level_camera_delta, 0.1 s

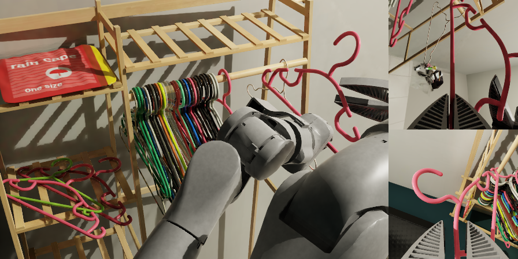R 288 437 813, -93 -10 36, 3 95 32, 37. L 249 522 773, 51 48 71, 54 -83 17, 8. Camera 824, 0 54 84, 100 0 0

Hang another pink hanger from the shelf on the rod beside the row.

R500500500500500500498 L500500500500500500492
